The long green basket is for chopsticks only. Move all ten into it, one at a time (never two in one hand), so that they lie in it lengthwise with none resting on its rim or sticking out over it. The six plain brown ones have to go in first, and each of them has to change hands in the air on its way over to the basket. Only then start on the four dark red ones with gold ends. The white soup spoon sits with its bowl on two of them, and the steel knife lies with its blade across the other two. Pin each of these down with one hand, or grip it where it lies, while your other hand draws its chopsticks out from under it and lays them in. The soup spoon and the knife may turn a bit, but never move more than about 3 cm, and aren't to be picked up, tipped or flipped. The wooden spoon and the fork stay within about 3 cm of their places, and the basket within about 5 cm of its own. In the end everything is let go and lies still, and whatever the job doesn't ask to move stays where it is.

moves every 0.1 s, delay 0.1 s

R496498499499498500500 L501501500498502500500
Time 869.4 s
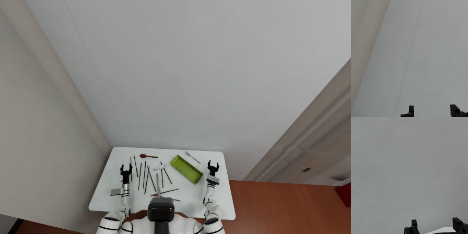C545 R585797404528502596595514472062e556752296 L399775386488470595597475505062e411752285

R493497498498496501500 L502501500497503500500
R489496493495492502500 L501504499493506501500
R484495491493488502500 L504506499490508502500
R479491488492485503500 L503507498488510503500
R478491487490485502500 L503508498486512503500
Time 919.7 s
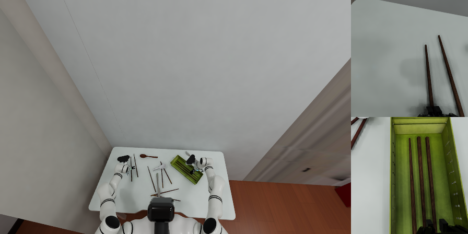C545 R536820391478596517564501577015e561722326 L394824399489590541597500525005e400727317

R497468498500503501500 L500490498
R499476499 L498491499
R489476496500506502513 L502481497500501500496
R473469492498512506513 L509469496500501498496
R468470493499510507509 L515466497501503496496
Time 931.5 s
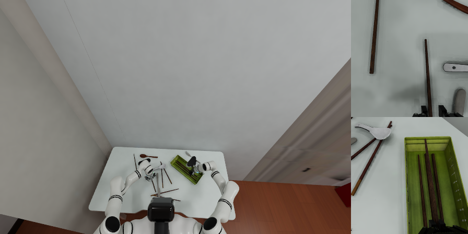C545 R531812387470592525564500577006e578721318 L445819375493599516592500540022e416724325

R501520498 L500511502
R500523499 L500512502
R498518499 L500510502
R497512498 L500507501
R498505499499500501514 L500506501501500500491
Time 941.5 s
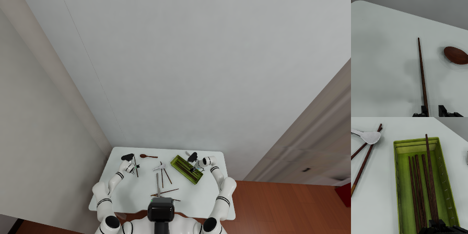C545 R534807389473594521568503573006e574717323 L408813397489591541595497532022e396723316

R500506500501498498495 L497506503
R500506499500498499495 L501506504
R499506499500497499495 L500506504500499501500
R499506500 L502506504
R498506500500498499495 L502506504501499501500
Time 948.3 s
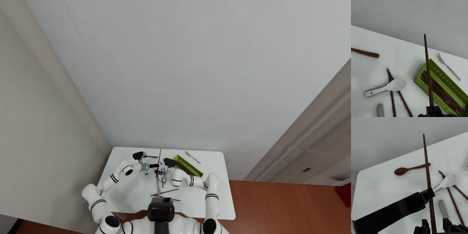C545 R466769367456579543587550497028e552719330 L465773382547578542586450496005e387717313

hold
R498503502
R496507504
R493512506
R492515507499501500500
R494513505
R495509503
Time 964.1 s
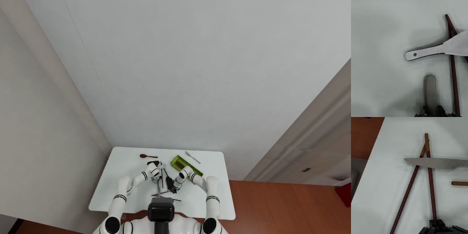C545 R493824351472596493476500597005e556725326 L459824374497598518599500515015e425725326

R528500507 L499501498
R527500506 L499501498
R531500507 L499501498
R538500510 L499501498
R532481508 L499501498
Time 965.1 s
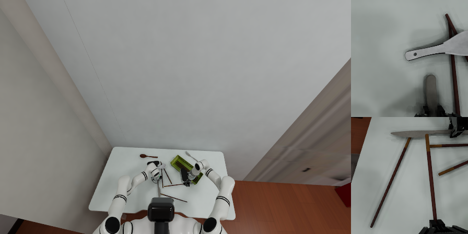C545 R519810361471596496489501599004e574716323 L459825374497598518599500515015e425725326

R515496525501518500497
R516497525500519500497
R516497525500518500497
R516496525501518500497
R514495525501518500497
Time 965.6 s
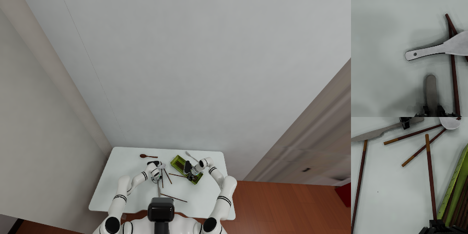C545 R527807373472596506522501598004e576714323 L459825374497598518599500515015e425725326

R516496525501518500497
R509497516501510500497
R508500514501509500497
R508501515500511500497
R509502516500511500497
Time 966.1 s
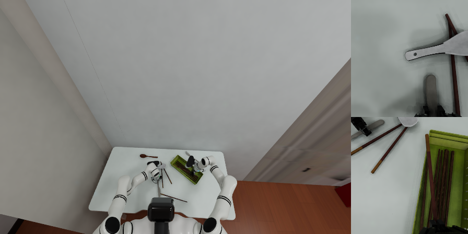C545 R533807382474596513546500589004e575713323 L459825374497598518599500515015e425725326

R503500509500506501497
R502501507501505500497
R503502507500505500497
R503503507500504500497
R502502507500505501497
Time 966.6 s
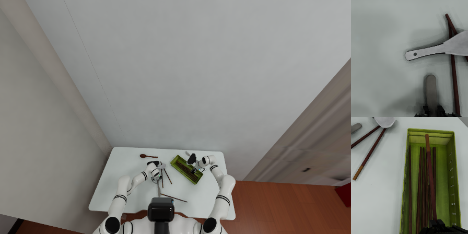C545 R536808387477596516556500583004e573714324 L459825374497598518599500515015e425725326

R501502506501505501497
R502502506500505500497
R503503506500504500497
R501502504
hold
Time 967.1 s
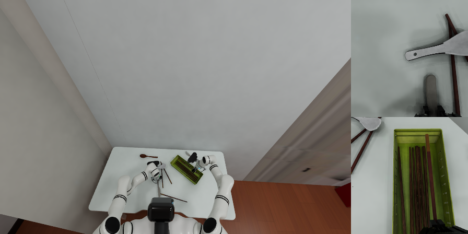C545 R538809390478596518563500578004e572714325 L459825374497598518599500515015e425725326

hold
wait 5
R500504501
R500508501
R498516500
R498521500
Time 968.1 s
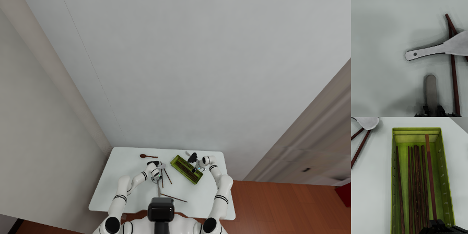C545 R538811390478596519563500578004e570716325 L459825374497598518599500515015e425725326

R498520499
R497517499
R497511500
R497508499
R498503500500501500514
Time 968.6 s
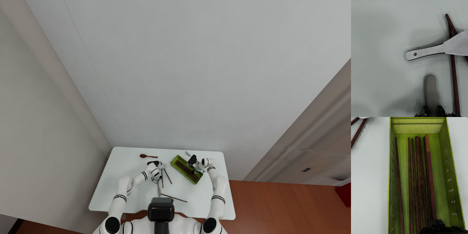C545 R538819390478596518563500578004e565720325 L459825374497598518599500515015e425725326

R498501500500501500511
R500500500500499500508
hold
hold
R498499499
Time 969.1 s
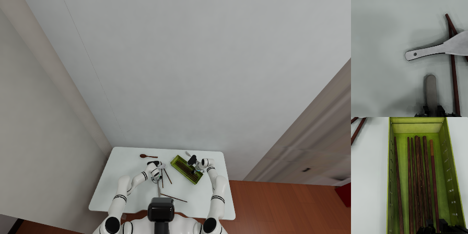C545 R538820390478596519563500577014e565721325 L459825374497598518599500515015e425725326

hold
hold
R501494500
R501487500
R500474498
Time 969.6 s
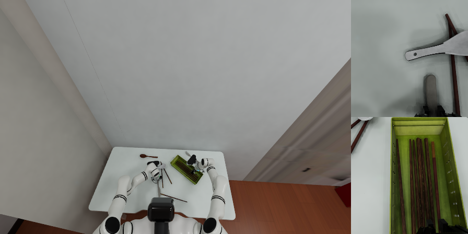C545 R537818390477596518563501577014e566720325 L459825374497598518599500515015e425725326

R501465494
R498472484501496499508
R495484474501494498508
R492490468500494499505
R491494469500494499500
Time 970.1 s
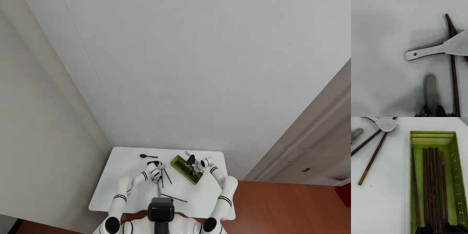C545 R532806382476596517559500580021e577713322 L459825374497598518599500515015e425725326

R492501468500494499500
R489504467500493499500
R494502481500496500500
R493502481501496500500
R490502474501496500500
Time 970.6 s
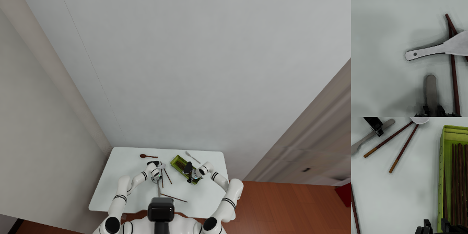C545 R527806368476596515551500586022e583712318 L459825374497598518599500515015e425725326

R486504466500493500500
R493502482500496499500
R492503481500496500500
R488503474501495500500
R485504465500494500500
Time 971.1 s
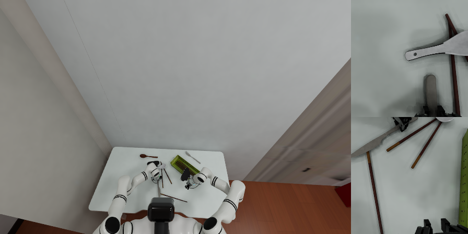C545 R522808355475596513544500590022e586713315 L459825374497598518599500515015e425725326

R492502480500496500500
R491503480500495500500
R488504473500494499500
R485504467499494500500
R490502480500496500500
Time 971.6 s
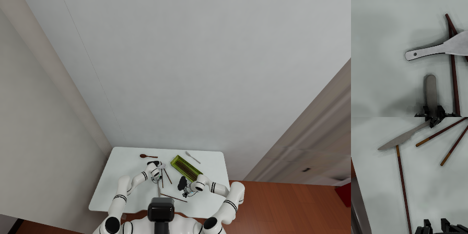C545 R516809341474596510536500593022e586715314 L459825374497598518599500515015e425725326

R493507486500496500500
R492510488500496500500
R491510488500496501500
R491508491500497501500
R493507492500498500500
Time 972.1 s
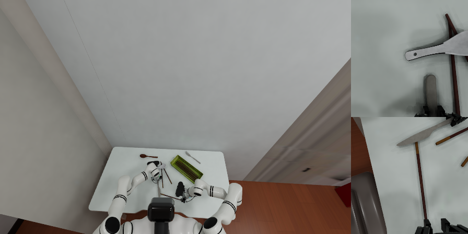C545 R513813335474596508530500595022e585719313 L459825374497598518599500515015e425725326

R495505495
R497505498500498500500
R497506499
R497507500
R496507501500499501500
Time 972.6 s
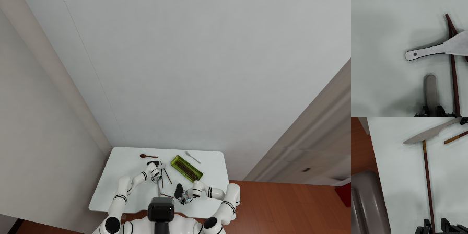C545 R511816332474596507527500596022e583722313 L459825374497598518599500515015e425725326

R498505501
R499502500
hold
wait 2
R498504500
R497508501500499500500
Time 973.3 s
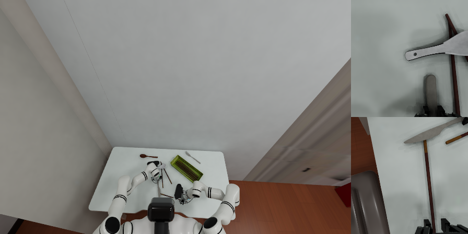C545 R510818333473596507526500596022e582723313 L459825374497598518599500515015e425725326

R497511502
R496512503
R496509502
R497506501
R498505501500499500491
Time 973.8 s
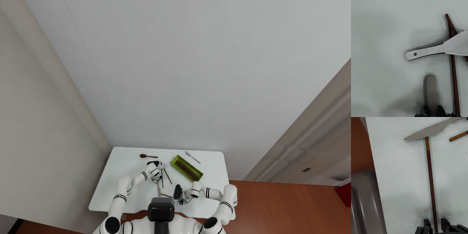C545 R509823333473596507526500597022e580726313 L459825374497598518599500515015e425725326

R500505501500499500491
R499503500500500500494
hold
R500502500501500500487
R501503501501500500487
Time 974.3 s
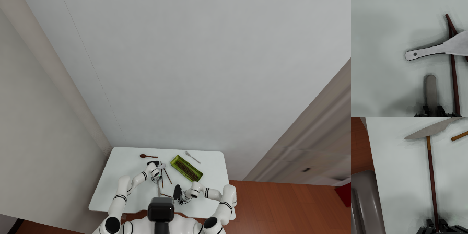C545 R508825334473596507525500597009e580726313 L459825374497598518599500515015e425725326

R505499499
R511497497
R519488496
R522479495
R521467504500502499497
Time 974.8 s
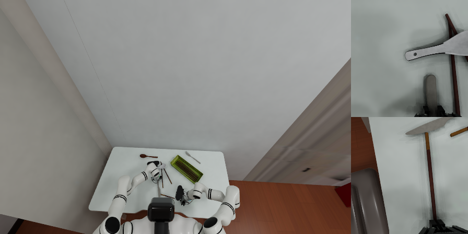C545 R513822332473596507525500597004e583723312 L459825374497598518599500515015e425725326

R519459512500503499497
R515470526501505499497
R517486533501507499497
R515493534500508499497
R512494535500508500497
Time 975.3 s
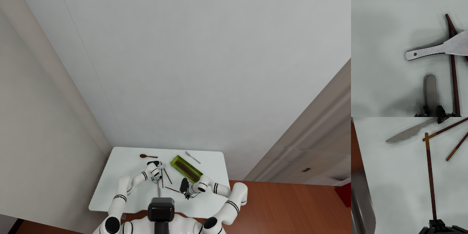C545 R521809341474596509533500594004e589712313 L459825374497598518599500515015e425725326

R511496536501508500497
R511497535501508500497
R510497534500507500497
R509496535500508500497
R509496534500508500497
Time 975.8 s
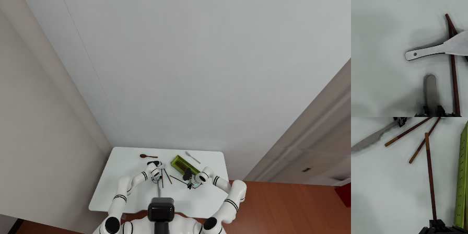C545 R527807359476596512546500589004e586711316 L459825374497598518599500515015e425725326

R509497533500507500497
R509499533500507500497
R508499531500507500497
R503499519500504500497
R502501515500503500497
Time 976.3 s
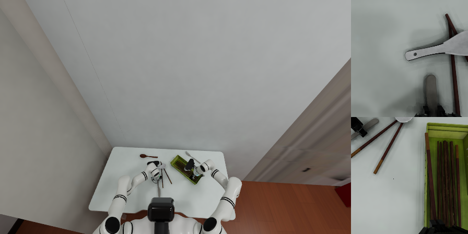C545 R532807375478596516556500583004e581711320 L459825374497598518599500515015e425725326

R503503515500503501497
R504502515500504501497
R502502511500503500497
R500501510500502500497
R500501508
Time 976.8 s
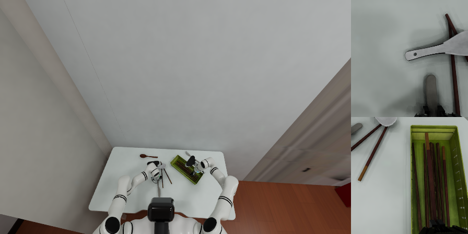C545 R535808382478596517561500579004e577712322 L459825374497598518599500515015e425725326

R500501506500502500497
R501501506
R502501507
R501501507500502500497
R499500503
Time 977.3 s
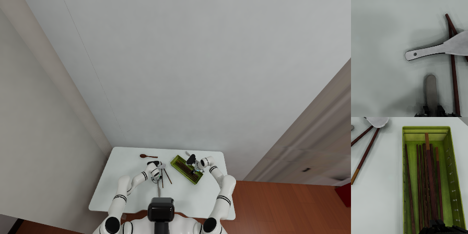C545 R536809385479596518563499578004e575713324 L459825374497598518599500515015e425725326

R498499501
hold
hold
R499504501
R499508500
R499516500
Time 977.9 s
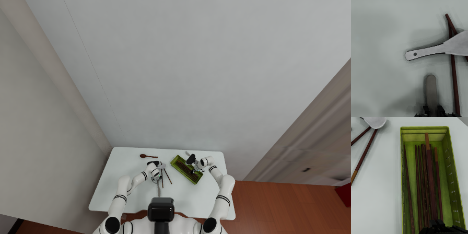C545 R535810386479596518564500577004e573714324 L459825374497598518599500515015e425725326

R500522500
R501521499
R500518499
R500512499
R499509499
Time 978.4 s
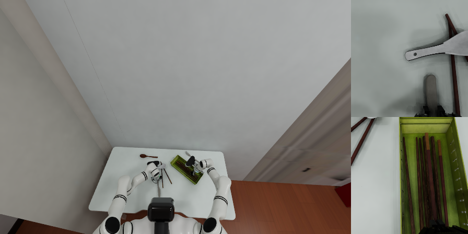C545 R535818386479596518564500577004e570719324 L459825374497598518599500515015e425725326

R500504500500500500514
R500502500500500500511
R500500501500500500508
hold
hold
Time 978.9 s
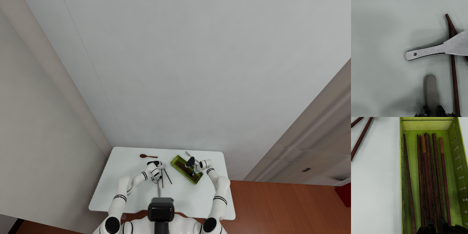C545 R535820386479596517564500577015e569720324 L459825374497598518599500515015e425724326

hold
L500499499500500500515
L500497498500500500515
R500494500 L500492498500500500511
R500488500 L502487498
